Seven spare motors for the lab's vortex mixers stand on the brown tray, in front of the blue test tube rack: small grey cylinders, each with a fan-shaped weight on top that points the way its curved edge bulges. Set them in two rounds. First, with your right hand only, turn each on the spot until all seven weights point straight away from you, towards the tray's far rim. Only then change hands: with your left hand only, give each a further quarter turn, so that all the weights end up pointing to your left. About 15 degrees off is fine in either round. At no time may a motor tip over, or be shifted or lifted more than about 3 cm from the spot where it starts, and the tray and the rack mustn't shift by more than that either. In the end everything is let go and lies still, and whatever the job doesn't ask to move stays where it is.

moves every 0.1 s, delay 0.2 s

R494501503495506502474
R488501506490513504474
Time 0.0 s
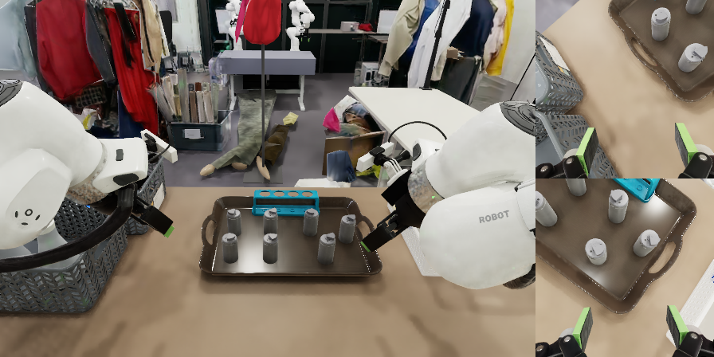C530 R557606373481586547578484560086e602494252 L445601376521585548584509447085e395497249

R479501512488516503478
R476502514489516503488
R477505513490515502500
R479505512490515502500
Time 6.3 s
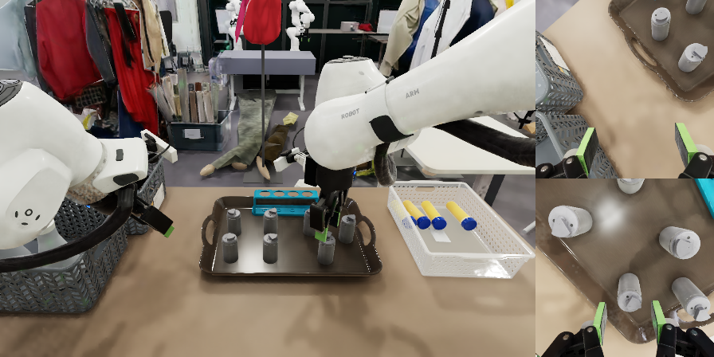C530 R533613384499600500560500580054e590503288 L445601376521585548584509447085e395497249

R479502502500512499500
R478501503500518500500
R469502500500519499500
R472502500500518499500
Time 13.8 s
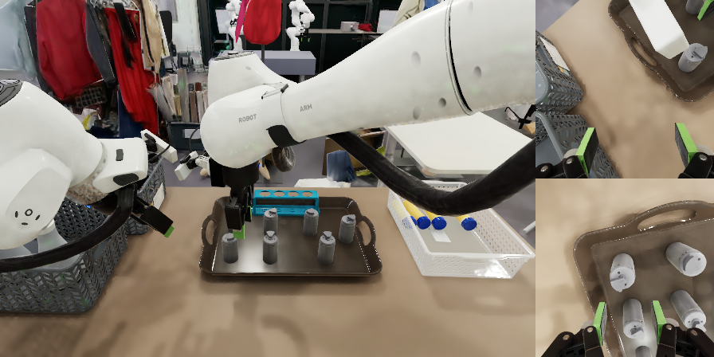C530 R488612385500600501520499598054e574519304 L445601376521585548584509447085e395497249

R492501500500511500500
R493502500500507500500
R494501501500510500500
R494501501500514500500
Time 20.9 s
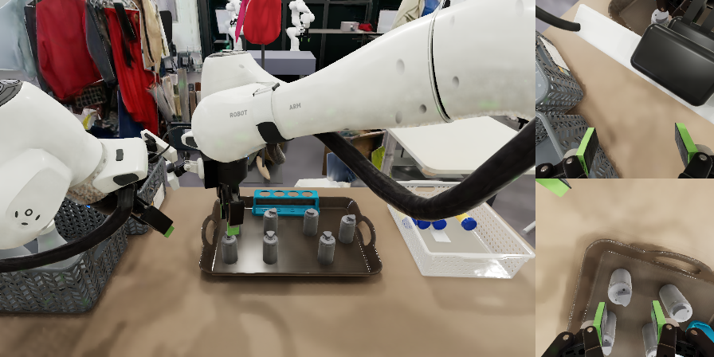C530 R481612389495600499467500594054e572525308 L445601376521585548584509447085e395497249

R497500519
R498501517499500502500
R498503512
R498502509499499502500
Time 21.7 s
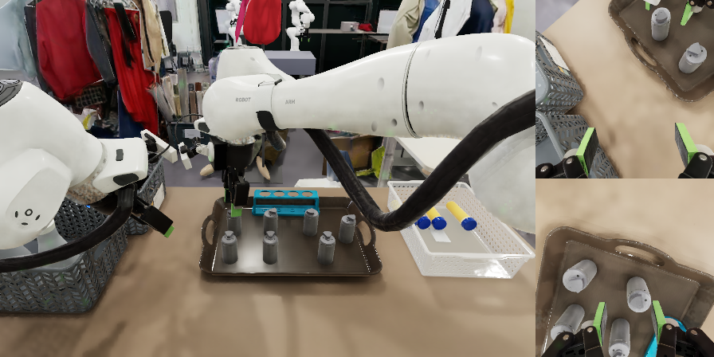C530 R481612403490599496466500594054e569537316 L445601376521585548584509447085e395497249

R499502506499499502500
R499503506499499503500
R498502504499499503500
R498502502
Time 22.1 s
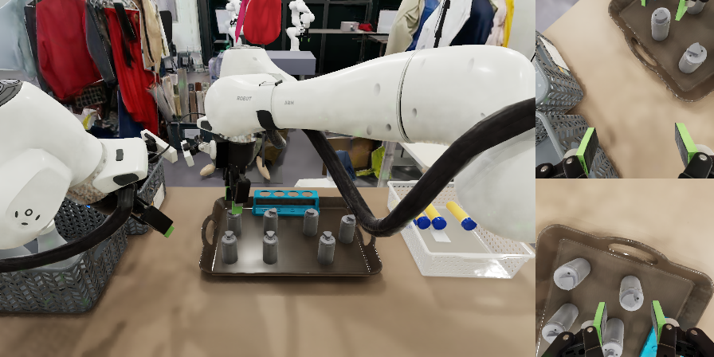C530 R481612406488599495465501594054e568541318 L445601376521585548584509447085e395497249

R497501500
R498501500
R499502500
R499502499
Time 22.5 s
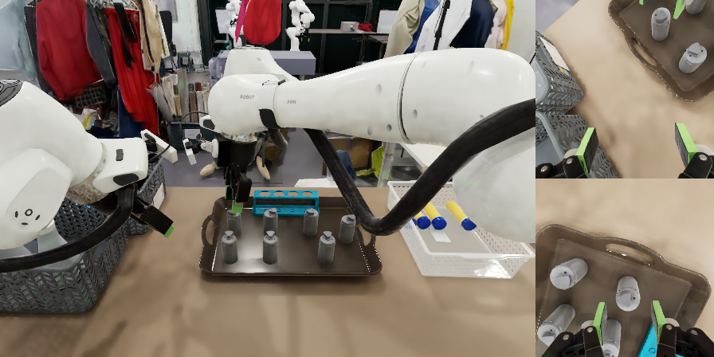C530 R481613407486599495465500594054e568541318 L445601376521585548584509447085e395497249

hold
hold
hold
hold
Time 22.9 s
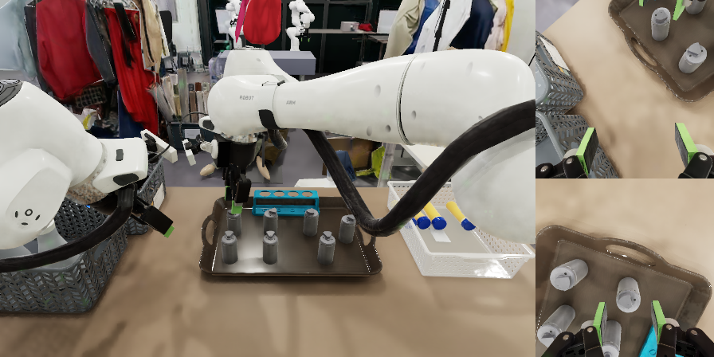C530 R481613407486599494465501594054e567542318 L445601376521585548584509447085e395497249

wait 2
R501508501502500495500
R501514501503500491500
R498516500503501491500
R499511501502501495500
R504507503502500497500
R503507502501500497500
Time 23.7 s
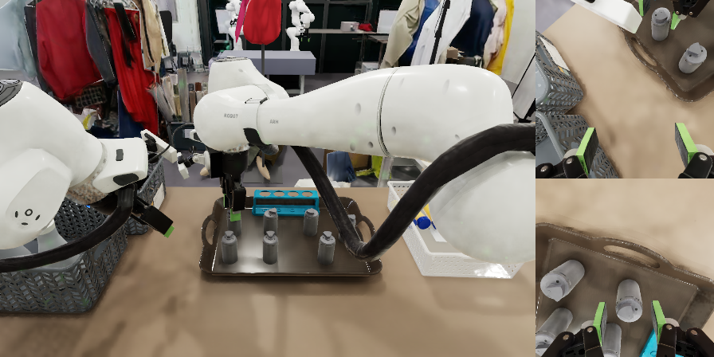C530 R480618407496600498465501594054e563546318 L445601376521585548584509447085e395497249

R500508500501500497500
R500506500
R501504501501500499460
R501503502501500500460
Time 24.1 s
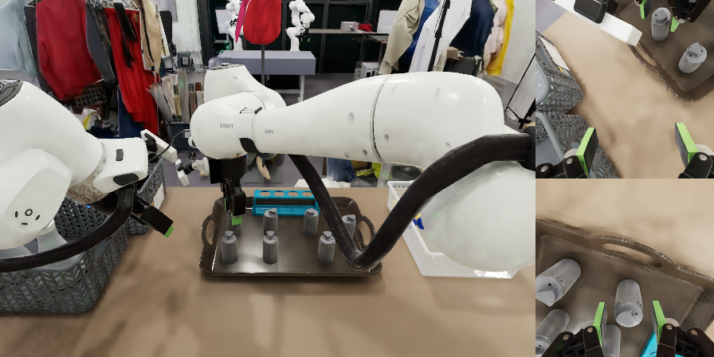C530 R481621407499600499465501594054e562547318 L445601376521585548584509447085e395497249

R501501500501502500460
R501497500500503500460
R501497500500526499466
R501498500500549500466
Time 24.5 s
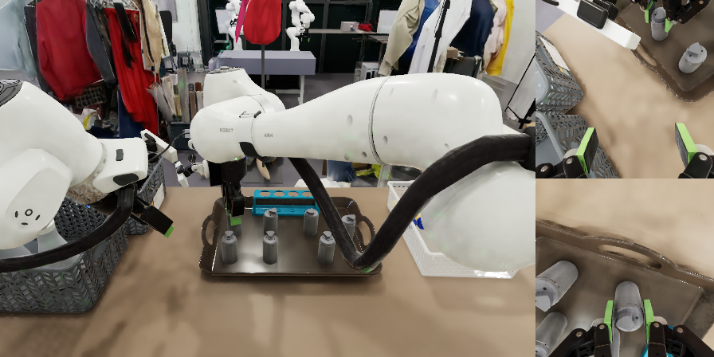C530 R481622407500600500466500594035e561547317 L445601376521585548584509447085e395497249

R499500500500555499466
R499499499500556500490
R500498500500556500490
R499499500500554500490
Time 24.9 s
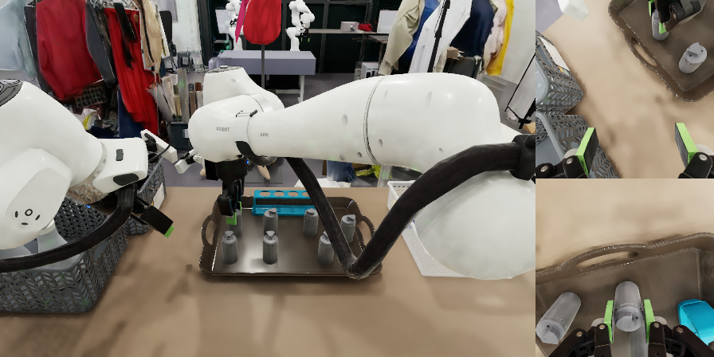C530 R481622407500600500532500595035e560547316 L445601376521585548584509447085e395497249

R500500500500533500490
R499499500500533499490
R500500500500549500490
R500499500500555500490
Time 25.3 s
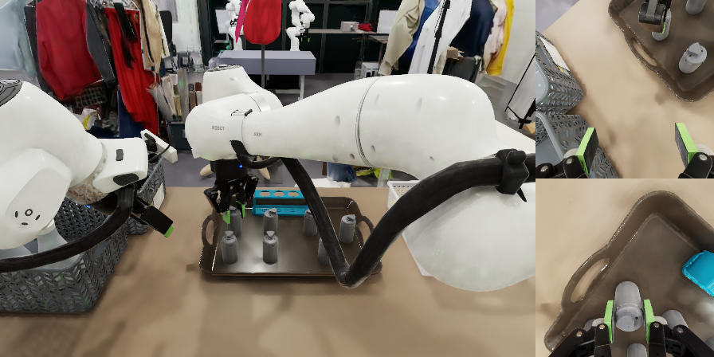C530 R481622407500600500583500555035e558548315 L445601376521585548584509447085e395497249

R499499499500556500490
R501499499500556499490
R500499499500554499490
R499500499500533500490
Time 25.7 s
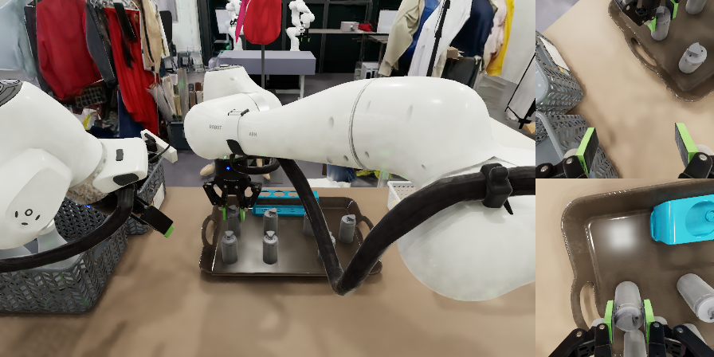C530 R481622408500600500598500479035e557549315 L445601376521585548584509447085e395497249

R499500500500510500490
hold
hold
hold
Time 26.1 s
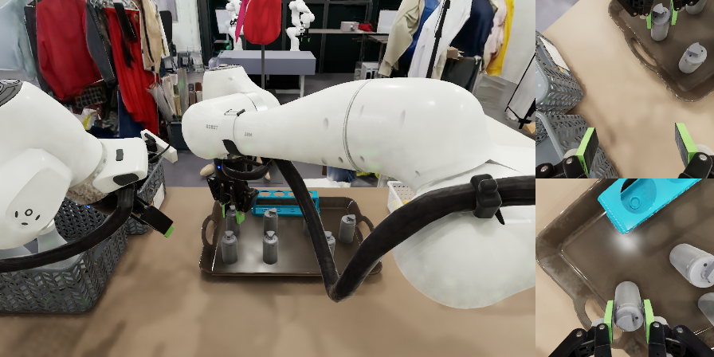C530 R481622407500600500583500444035e556549314 L445601376521585548584509447085e395497249

hold
R500500500500500500520
R500501500500500500520
R500491500500495500520
R500481500500491500512
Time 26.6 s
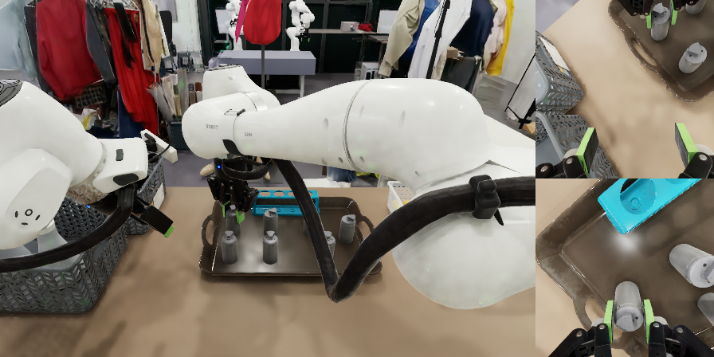C530 R481621407500600500582500443039e556549314 L445601376521585548584509447085e395497249

R503478499499490500500
R506482499499490500500
R520492500500491500500
R531495500500492499500
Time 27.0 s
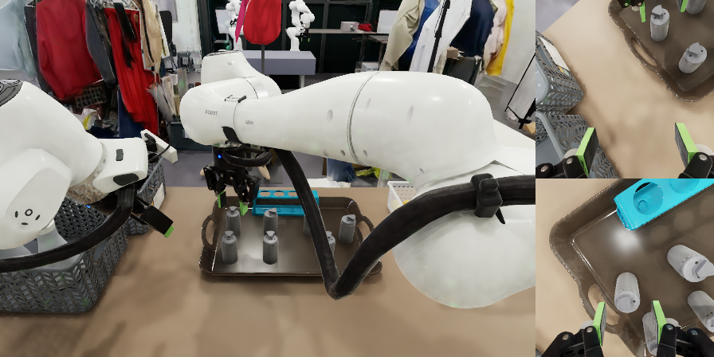C530 R481614407500600500589500454055e557547314 L445601376521585548584509447085e395497249

R532498498500494500500
R525501498500494500500
R519504498500493500500
R518503498500494500500
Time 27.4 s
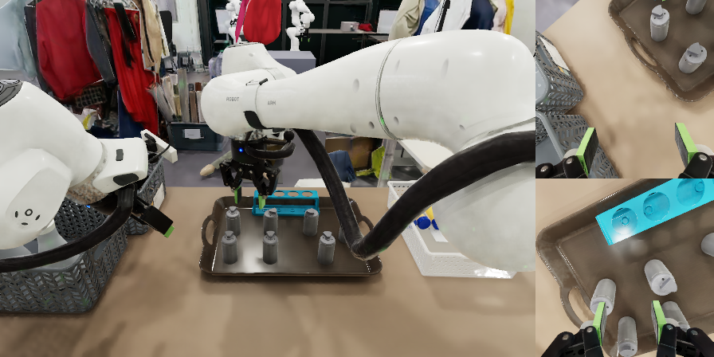C530 R492612407500600500593500464055e562536312 L445601376521585548584509447085e395497249

R513500499500496500500
R510501498500496500500
R509503499501496500500
R510502500501496500500
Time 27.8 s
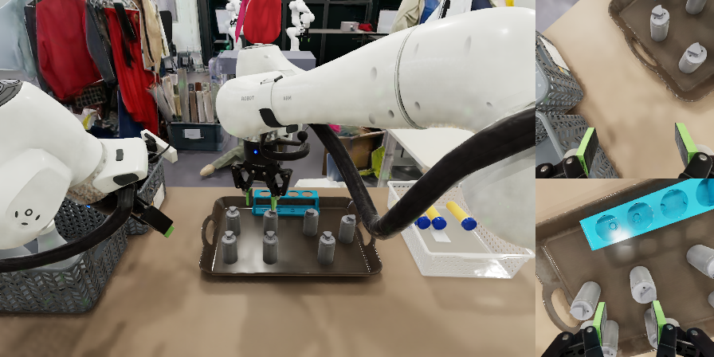C530 R498612407500600499596499471055e566530310 L445601376521585548584509447085e395497249

R509501499500496500500
R507501499500496500500
R508502499500494500500
R508502499500491500500
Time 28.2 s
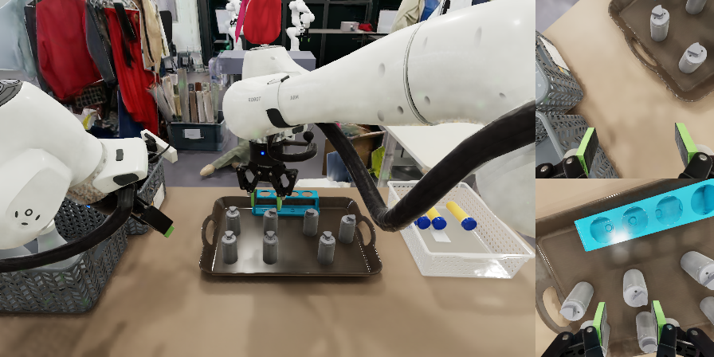C530 R502613407500600500597500476055e568528309 L445601376521585548584509447085e395497249

R505501498500494500500
R502501499
hold
hold
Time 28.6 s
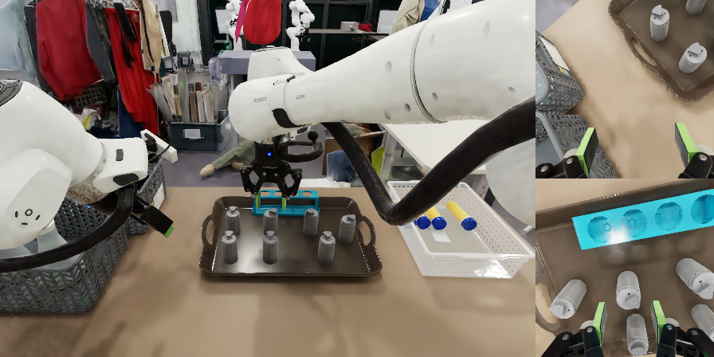C530 R504613407500600500599500484055e569527309 L445601376521585548584509447085e395497249

hold
hold
hold
hold
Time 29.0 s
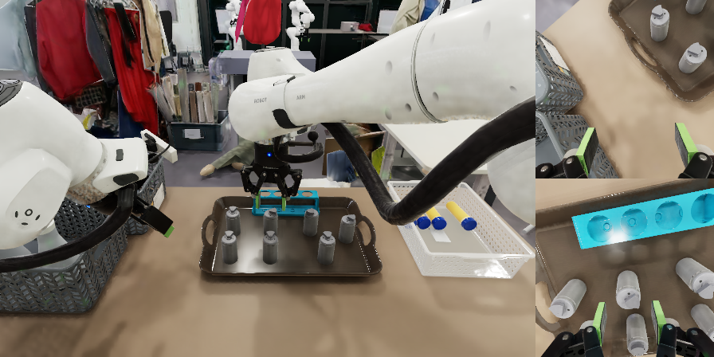C530 R504613407500600500599500484055e569527309 L445601376521585548584509447085e395497249

hold
R501508500
R501514500
R500516501
R499512502
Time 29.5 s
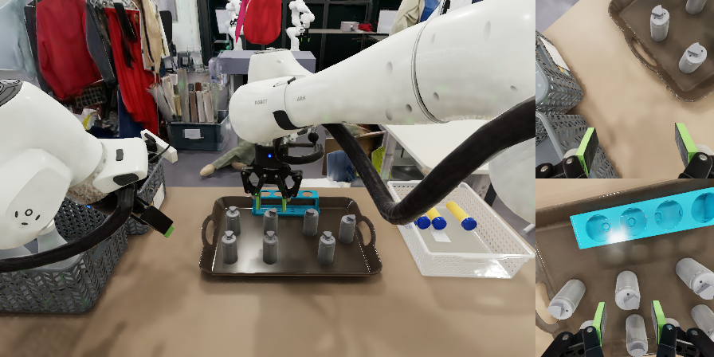C530 R504615407500600500599500484055e569527309 L445601376521585548584509447085e395497249

R500508501
R500508501
R500508501
R500506501
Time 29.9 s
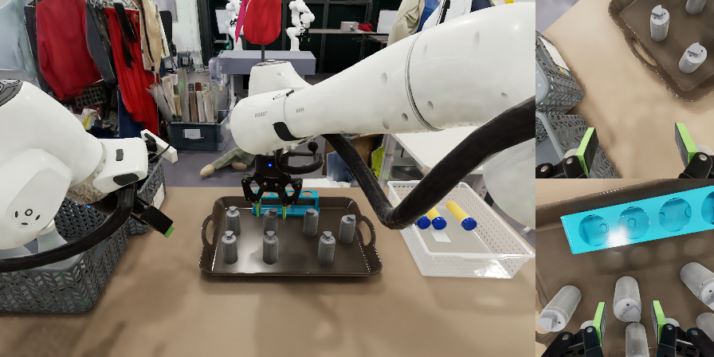C530 R504620407500600500599500484055e569528309 L445601376521585548584509447085e395497249

R500504501500500500460
R500503501500500500460
R500501501500500500460
R499499501500500500460
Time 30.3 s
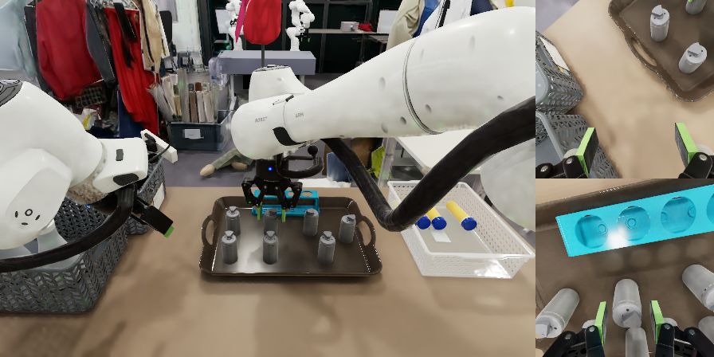C530 R504622407500600500599500484047e569528310 L445601376521585548584509447085e395497249

R500498500500478500466
R500498500500457500466
R500499500500451500466
R501500501500451500490
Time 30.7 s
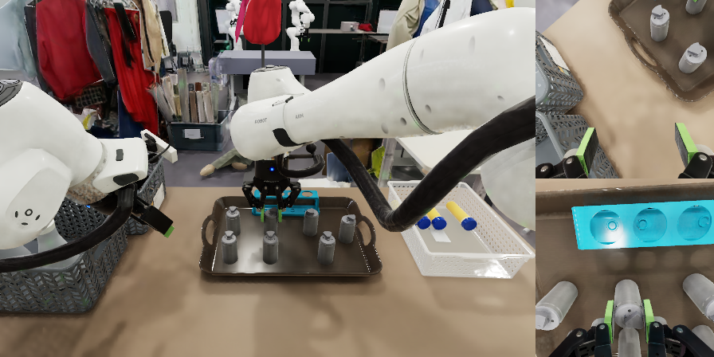C530 R504622407500600500600500507035e569528310 L445601376521585548584509447085e395497249

R500500500500452500490
R501499501500452501490
R501499501500451501490
R501499501499451500490
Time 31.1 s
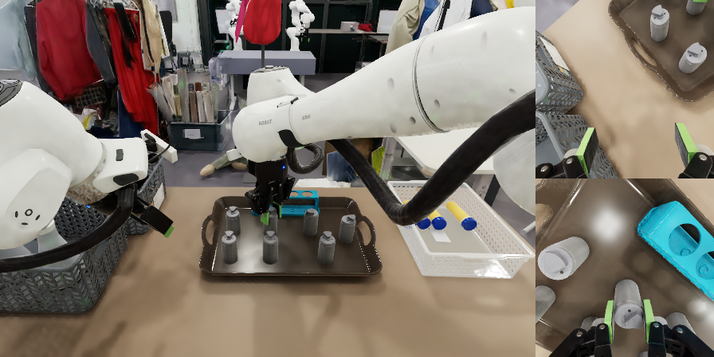C530 R504622407500600500568499573035e572528311 L445601376521585548584509447085e395497249

R500499500500473500490
R500500501500494500490
hold
hold
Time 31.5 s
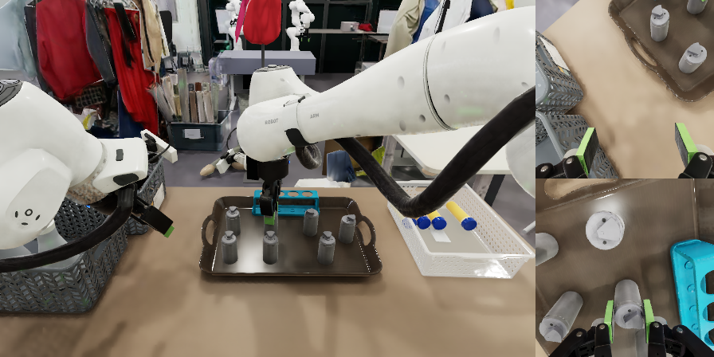C530 R504621407500600500523500597035e574527312 L445601376521585548584509447085e395497249

hold
hold
R500500500500500500520
R500501500499500500520
R500491500499499500520
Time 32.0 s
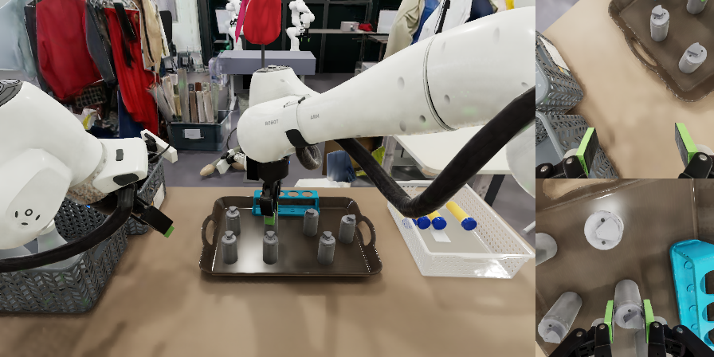C530 R504621407500600501523500597035e574527312 L445601376521585548584509447085e395497249

R499481500500498500512
R501477499500498500500
R504481498499498500500
R519491500499498501500
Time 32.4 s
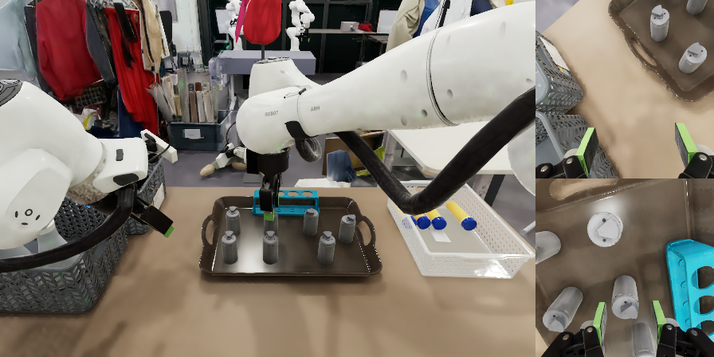C530 R504616407500600501521499598055e575527312 L445601376521585548584509447085e395497249

R532496502499498501500
R534499500
R526500498500498500500
R519502498
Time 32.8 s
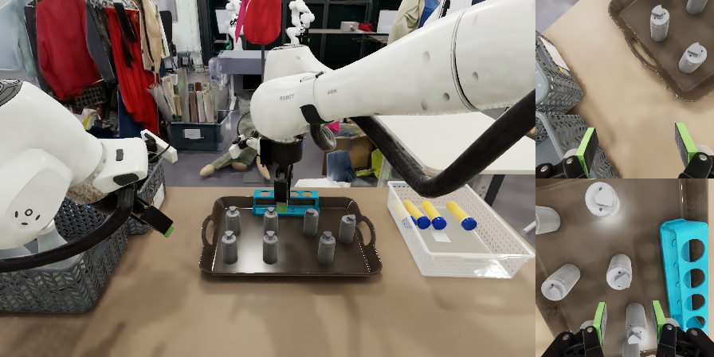C530 R513612408500600500519500598055e579522310 L445601376521585548584509447085e395497249

R519502499
R514502500500499501500
R510502499
R509502499500498501500
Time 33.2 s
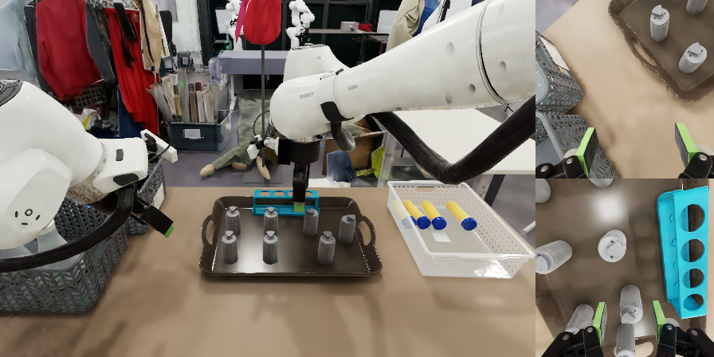C530 R522612408500600500517500599055e583519308 L445601376521585548584509447085e395497249

R510501500
R508501499
R506501499
R506502499500499500500
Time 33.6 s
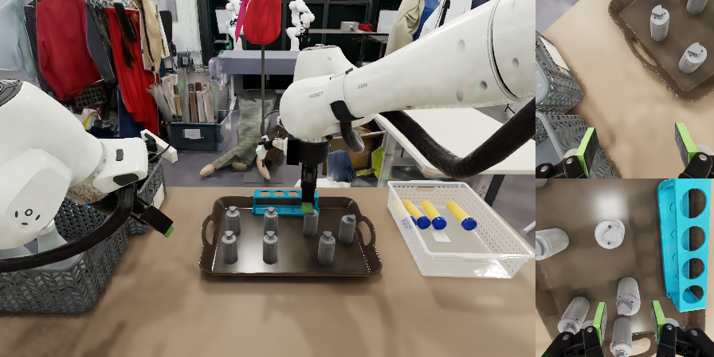C530 R526612408500600500515500599055e584517307 L445601376521585548584509447085e395497249

R507502499500498500500
R505502499
R503501499
hold
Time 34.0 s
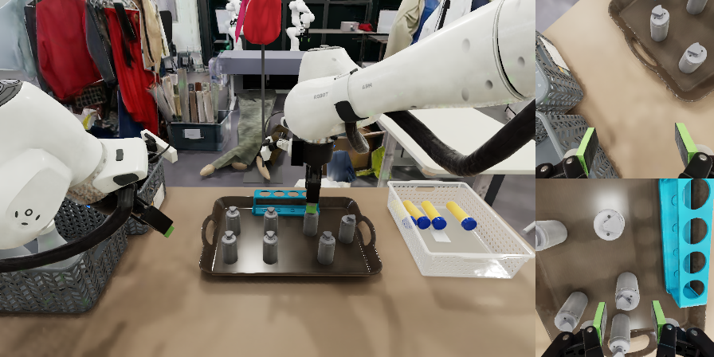C530 R528613408500600500513500599055e585517306 L445601376521585548584509447085e395497249

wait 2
R500509499
R500515499
R500517500
R500513501
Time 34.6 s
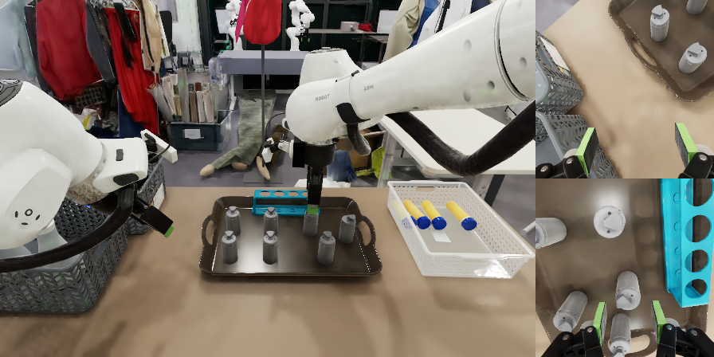C530 R529615408500600500513500599055e586516306 L445601376521585548584509447085e395497249

R500509500
R500508500
R500508500
R500506501
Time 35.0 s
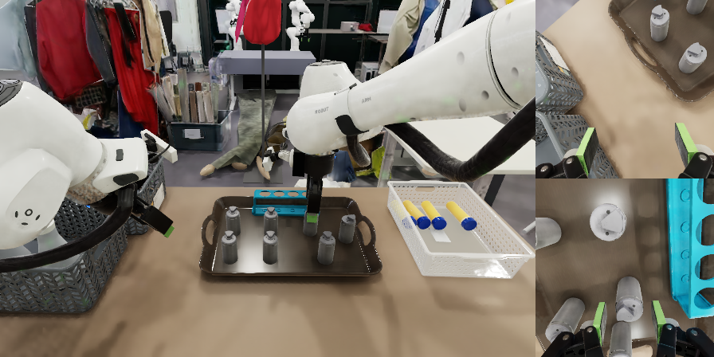C530 R529620407499600499513501599055e585517307 L445601376521585548584509447085e395497249

R500505501500500500460
R500504501500500500460
R500501501500500500460
R500499501500500500460
